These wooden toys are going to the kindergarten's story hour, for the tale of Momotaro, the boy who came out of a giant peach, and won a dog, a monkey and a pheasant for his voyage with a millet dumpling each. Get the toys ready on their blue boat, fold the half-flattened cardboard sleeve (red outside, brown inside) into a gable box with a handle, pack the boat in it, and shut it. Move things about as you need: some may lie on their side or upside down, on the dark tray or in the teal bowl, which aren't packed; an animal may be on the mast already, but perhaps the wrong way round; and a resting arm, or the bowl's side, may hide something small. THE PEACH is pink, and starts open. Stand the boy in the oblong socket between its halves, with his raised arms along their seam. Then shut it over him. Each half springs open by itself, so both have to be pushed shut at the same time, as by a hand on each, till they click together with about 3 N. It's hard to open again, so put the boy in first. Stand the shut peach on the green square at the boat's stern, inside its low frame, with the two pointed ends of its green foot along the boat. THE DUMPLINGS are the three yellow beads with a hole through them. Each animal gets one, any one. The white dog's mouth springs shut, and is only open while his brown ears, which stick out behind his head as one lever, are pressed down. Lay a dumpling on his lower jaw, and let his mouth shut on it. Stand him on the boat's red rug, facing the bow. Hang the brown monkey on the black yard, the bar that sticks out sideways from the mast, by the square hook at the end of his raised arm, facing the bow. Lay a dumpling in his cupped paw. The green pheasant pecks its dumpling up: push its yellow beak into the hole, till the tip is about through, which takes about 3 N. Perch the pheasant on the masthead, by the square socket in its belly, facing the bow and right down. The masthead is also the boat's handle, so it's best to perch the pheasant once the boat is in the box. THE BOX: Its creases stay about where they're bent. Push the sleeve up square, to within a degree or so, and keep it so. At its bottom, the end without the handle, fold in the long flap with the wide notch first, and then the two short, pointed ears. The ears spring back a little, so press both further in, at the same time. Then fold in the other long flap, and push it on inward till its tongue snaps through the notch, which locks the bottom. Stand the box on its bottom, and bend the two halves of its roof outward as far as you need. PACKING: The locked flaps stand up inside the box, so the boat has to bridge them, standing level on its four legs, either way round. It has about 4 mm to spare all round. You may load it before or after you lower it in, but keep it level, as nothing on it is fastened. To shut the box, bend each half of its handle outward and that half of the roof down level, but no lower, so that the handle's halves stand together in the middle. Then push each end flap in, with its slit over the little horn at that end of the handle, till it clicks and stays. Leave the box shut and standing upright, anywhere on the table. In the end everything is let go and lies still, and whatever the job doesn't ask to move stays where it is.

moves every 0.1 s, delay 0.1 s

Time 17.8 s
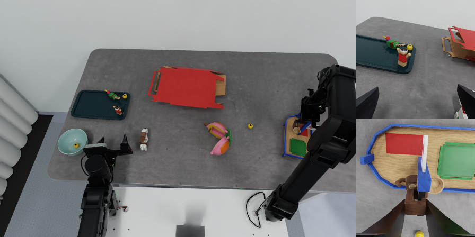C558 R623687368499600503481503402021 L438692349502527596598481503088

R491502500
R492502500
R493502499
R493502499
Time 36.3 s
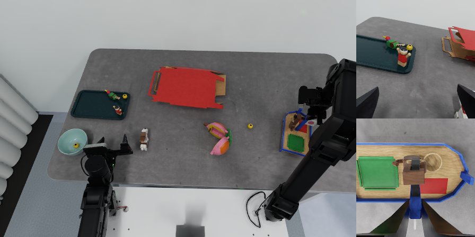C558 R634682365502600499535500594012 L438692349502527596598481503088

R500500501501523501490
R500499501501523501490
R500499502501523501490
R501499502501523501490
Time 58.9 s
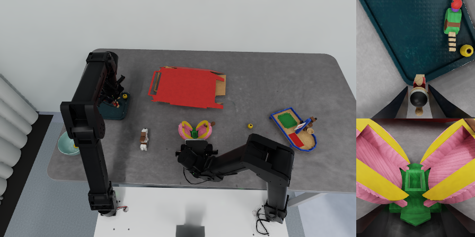C558 R521718354498550586600496505060 L431691392488599506551500586020

R501499501501501500518
R500498502
R500498502
R500498502
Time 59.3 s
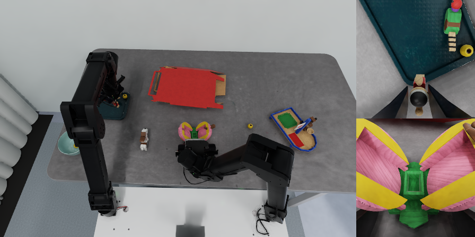C558 R521718354499550586600495504078 L431691392488599506551500586020

R500498501
R500498502
R500498502
R500498501
R500498501
R500498501
R500498501
R500498501
R500498501
R500498501
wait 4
R501494491
R501488481
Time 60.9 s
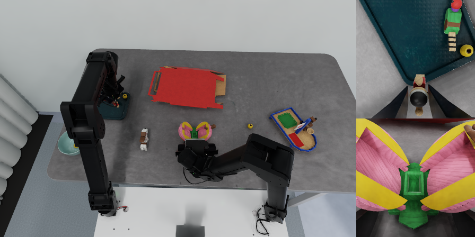C558 R522717354499550587600495504078 L431691392488599506551500586020

R505480474498499499500
R509476473497499497500
R509483479496498496500
R517489482492495491500
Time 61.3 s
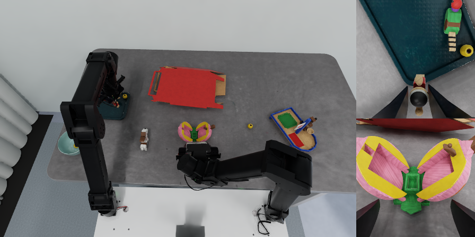C558 R522707346498549587600495505078 L431691392488599506551500586020

R526489483488493487500
R528488482486490485500
R529491481484489484500
R525494483484488485500 L511491497499503500490
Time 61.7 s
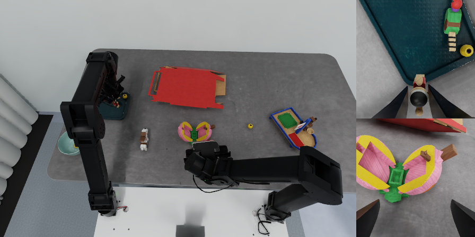C558 R532699341499559580598483514078 L431691392488599506551500586020

R521497486485488487500 L523482493499507500490
R515499488488490490500 L525480492500508500490
R512500490488490492500 L525480491500509501490
R511500491488490493500 L526480491500509501490
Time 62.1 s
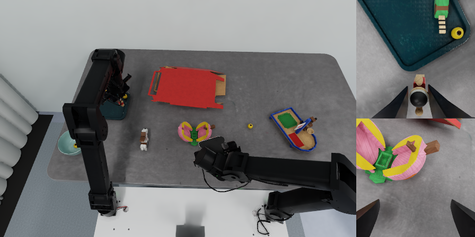C558 R539696338499569572593474527078 L440685390489599507558501581020

R511500492487490493500 L528479490500510501490
R510501492487489493500 L531482488501511501490
R509501492487488494500 L532486488501511501490
R508501492487488494500 L531489489501511501490
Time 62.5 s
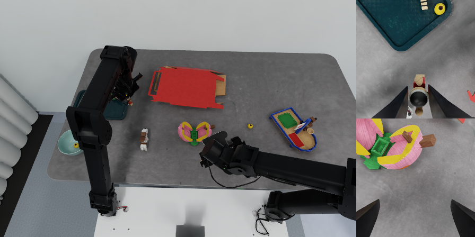C558 R544694337498578563587471539078 L452679386490599510570500572020

R507501492487488495500 L532493489501511501490
R507502492487488495500 L532495489503511501490
R506502493487489495500 L533496489503511501490
R505502493487488495500 L534497491503511501490
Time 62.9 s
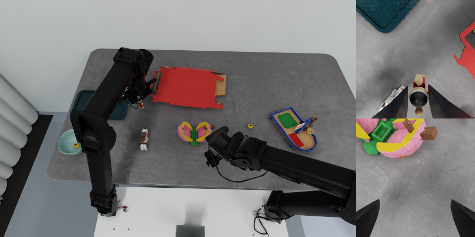C558 R547693338497585552580471552078 L466677381492599512580499560020

R505502493487488496500 L533498491503511501490
R506502493487488496500 L533499490504511501490
R505502493487488497500 L533498491504512500490
R504502493487488497500 L535498492504512500490
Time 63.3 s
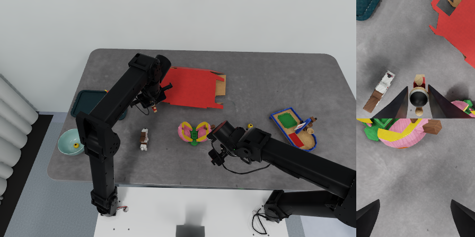C558 R550692338497591541572474564078 L479677376494598516588498547020

R504502493487488497500 L534499492504511500490
R504502493488488499500 L534501491503511500490
R504502493489487501500 L534504491502512501490
R503502494489487502500 L533505492502511501490
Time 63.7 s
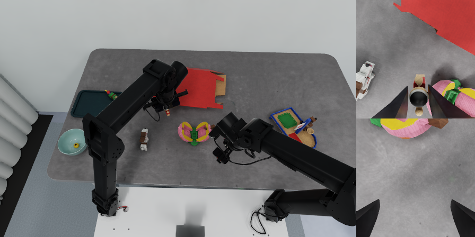C558 R553692339496595531563479575078 L493678371497598519595496532020

R502502494491487504496 L533509493501511501490
R501502495492486507500 L532512494501510502490
R500501495493487508500 L530514494500510502490
R499501496494486510494 L529518494499509503490
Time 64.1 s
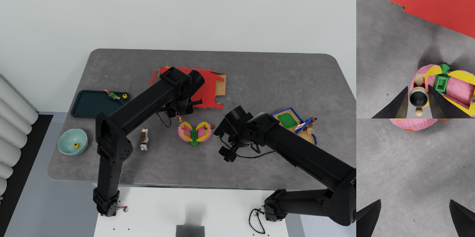C558 R556693341489597523553487584075 L505683367498598519598499519020

R499501497495486511494 L528521495498509503490
R498500498496486512500 L526522495498509503490
R497500500496484514494 L525522495498508504490
R498501502496482516494 L526523494498508504490
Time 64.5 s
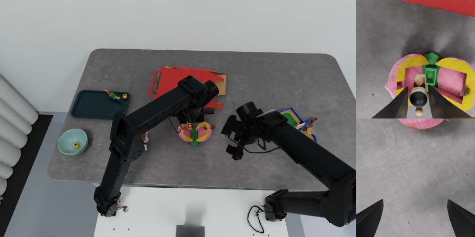C558 R559694343476596517542494590068 L515691364495599516600503507020

R497504505496481517490 L515515497499505503490
R496504506497481517493 L504505500
R493506510499481518488 L499497503
R492507514500482519490 L499497503
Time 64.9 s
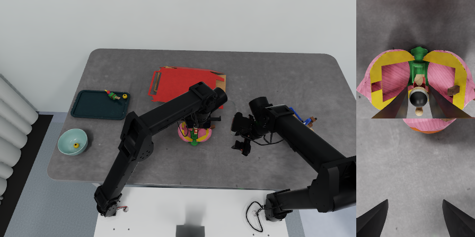C558 R562698348459591508524502597056 L519696363494599514600506502020

R490509518501484519479 L499498502
R489508518502487518484 L499498502
R488506515503490516491 L499497502
R489504512503493514478 L499498502
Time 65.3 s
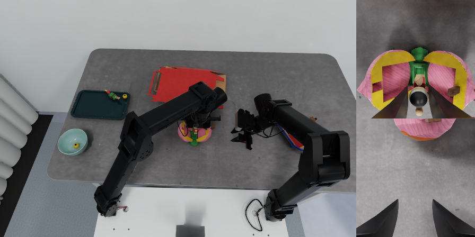C558 R561705357445583504509502600036 L519696363494599514600506502020

R489502509502494513479 L499498502
R490501506501496512489 L499498502
R491499504500496510500 L499498502
R491498503500497509500 L499498502
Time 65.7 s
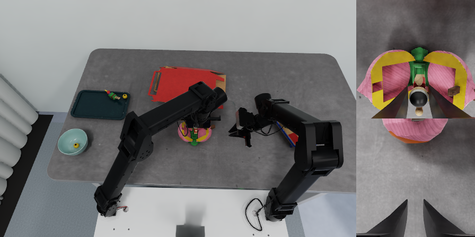C558 R561708362439579504505498600016 L519696363494599514600506502020

R491498502500497509500 L499498502
R491498501500498510500 L499498502
R492498501499498509500 L500498501
R492497500499498509500
